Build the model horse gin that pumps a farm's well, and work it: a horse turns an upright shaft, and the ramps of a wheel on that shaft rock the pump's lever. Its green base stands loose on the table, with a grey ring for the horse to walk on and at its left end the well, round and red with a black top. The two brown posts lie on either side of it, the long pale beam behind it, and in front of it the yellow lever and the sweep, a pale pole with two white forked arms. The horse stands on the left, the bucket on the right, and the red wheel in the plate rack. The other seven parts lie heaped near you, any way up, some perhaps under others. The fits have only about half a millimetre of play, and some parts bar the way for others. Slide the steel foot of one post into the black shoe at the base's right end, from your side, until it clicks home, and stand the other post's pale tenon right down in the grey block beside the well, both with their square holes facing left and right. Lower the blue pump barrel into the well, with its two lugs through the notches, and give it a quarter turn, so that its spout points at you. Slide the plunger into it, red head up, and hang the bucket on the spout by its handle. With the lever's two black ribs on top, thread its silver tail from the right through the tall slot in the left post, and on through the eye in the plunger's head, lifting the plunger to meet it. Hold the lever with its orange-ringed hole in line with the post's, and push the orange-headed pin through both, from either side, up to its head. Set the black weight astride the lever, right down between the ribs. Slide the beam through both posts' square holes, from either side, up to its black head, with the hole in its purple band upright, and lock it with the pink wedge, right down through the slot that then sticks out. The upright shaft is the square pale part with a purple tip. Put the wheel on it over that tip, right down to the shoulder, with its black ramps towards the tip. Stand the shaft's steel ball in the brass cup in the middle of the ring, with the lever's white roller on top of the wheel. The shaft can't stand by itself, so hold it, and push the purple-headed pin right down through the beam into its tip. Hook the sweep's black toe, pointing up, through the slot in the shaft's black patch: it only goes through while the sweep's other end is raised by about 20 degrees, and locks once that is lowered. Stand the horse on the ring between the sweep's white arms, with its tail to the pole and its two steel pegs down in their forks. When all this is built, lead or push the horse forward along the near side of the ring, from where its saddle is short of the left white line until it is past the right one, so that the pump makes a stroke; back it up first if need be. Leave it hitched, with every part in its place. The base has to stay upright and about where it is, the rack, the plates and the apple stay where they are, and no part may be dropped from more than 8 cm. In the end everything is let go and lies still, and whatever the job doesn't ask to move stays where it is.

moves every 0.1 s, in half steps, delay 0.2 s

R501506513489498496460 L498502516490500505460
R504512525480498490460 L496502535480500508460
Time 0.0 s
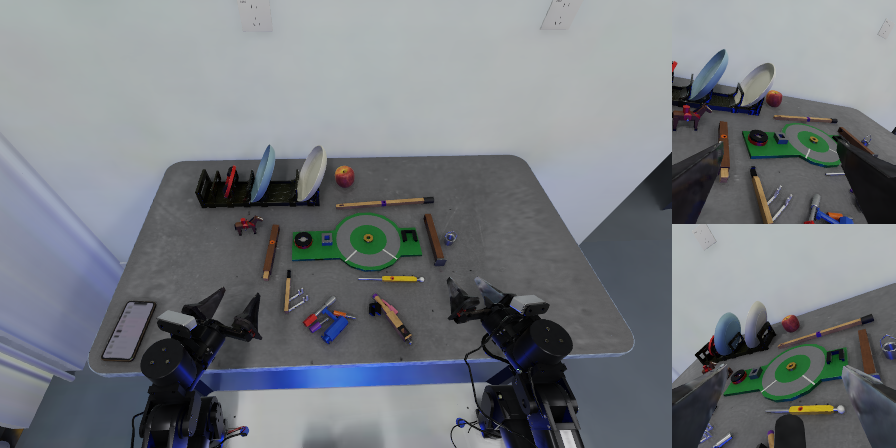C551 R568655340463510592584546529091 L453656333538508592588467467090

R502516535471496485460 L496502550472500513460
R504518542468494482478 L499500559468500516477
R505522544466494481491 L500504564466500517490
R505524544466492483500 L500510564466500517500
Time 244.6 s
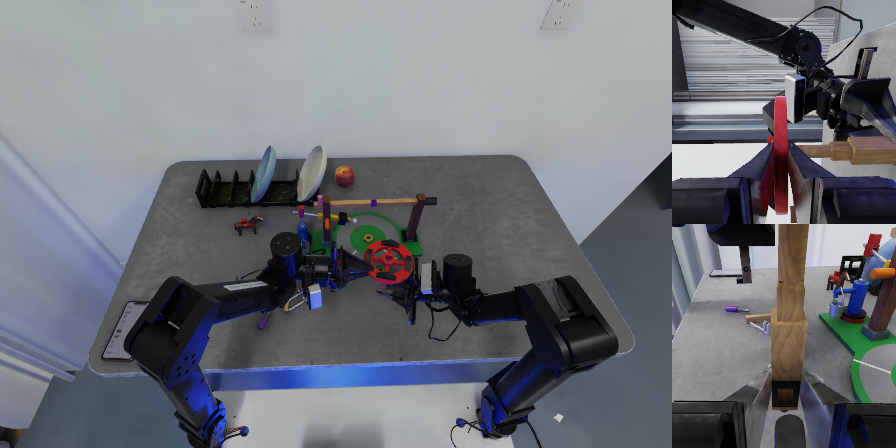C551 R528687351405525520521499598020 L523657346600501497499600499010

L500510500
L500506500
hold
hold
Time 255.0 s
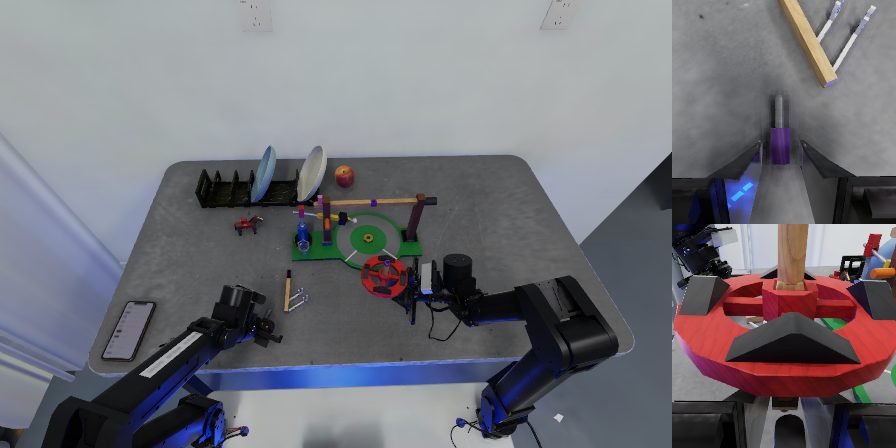C551 R528687351405525520521500598020 L455707336518589543592500462029

L500506496
L500506496
L500504496
L499504497
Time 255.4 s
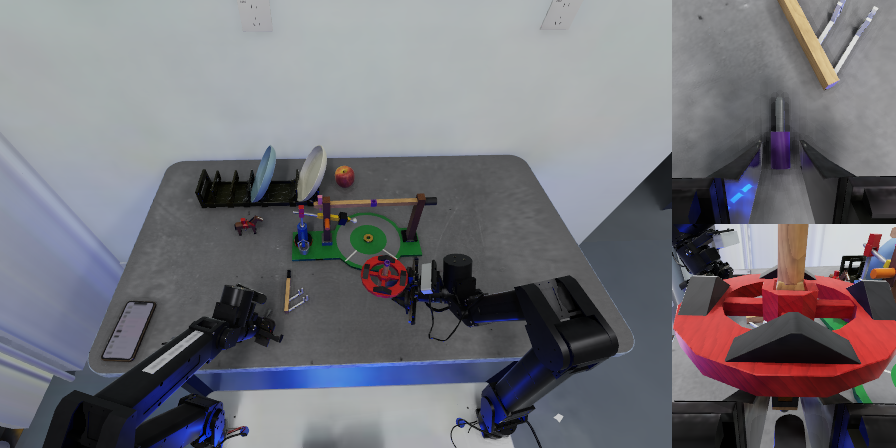C551 R528687351405525520521500598020 L455707337518588543592500461029

L497504497
L499504497
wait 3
R499504521502512501490 L497500501502500501470
R496506539503524503490 L498500499502500501470
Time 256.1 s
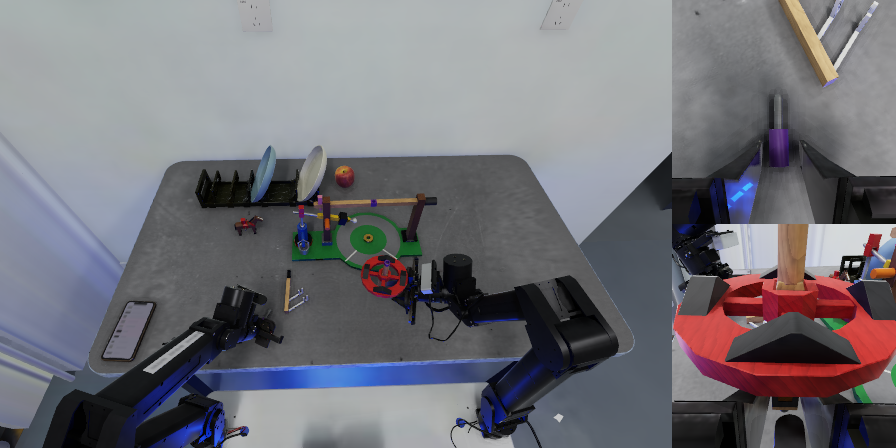C551 R528687351405525520521500598020 L455708336518589543592500461029

R497508561505536504490 L500472500501498498484
R497504571507542505490 L501446503499496497486
R498504576507546505490 L507444515491488490486
R498504576509546505490 L509458521481478482486
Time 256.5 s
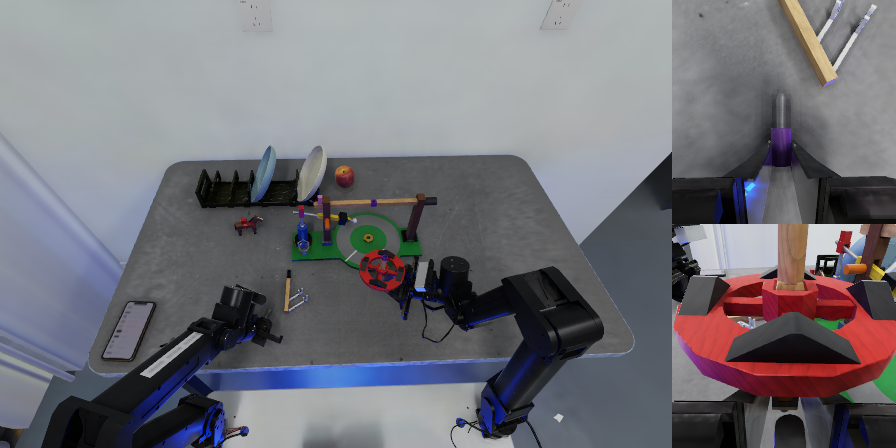C551 R527690360410523538538497592020 L455703337518588544593500462015

R499504577509546505490 L514470525477472475490
R501502577511546506490 L516472527478470473490
R503502578510546508490 L517474528480470473490
R504502576510548508490 L517472528480470473490
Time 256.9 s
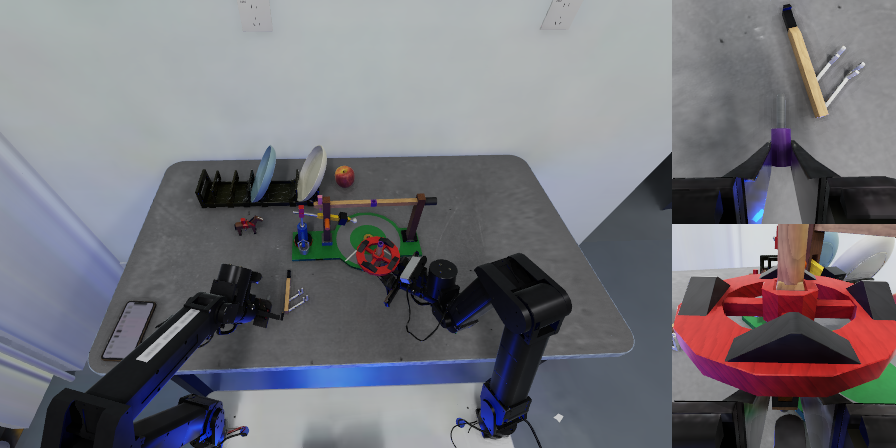C551 R526692374424519562562493578020 L457696342523590537596484479014

R504502570508546507490 L517472530480470473490
R504502563507542505490 L517470530478468473490
R507502539505526504490 L515472529478468473490
R507500515503512503490 L515472529480470473490
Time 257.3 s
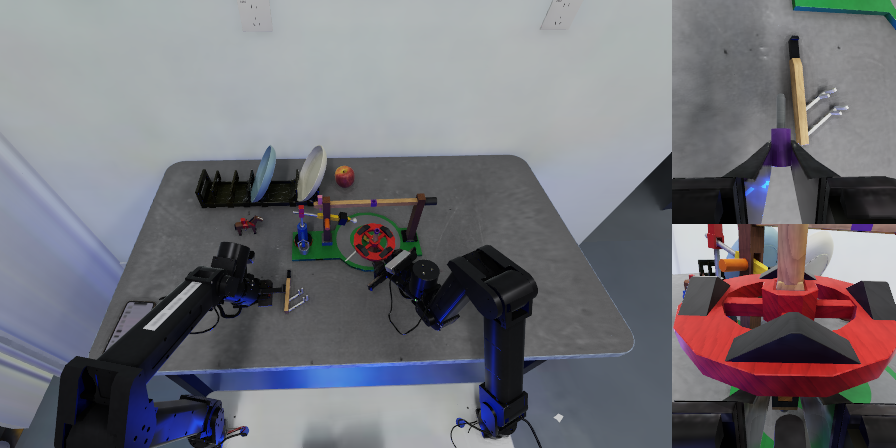C551 R525693387443514581581492559020 L460691349530590531595468501014

R505498504 L515472529480470473490
R503496503 L517470530480470473490
R503498503 L517470530477470475490
R503498503 L517470530477470475490
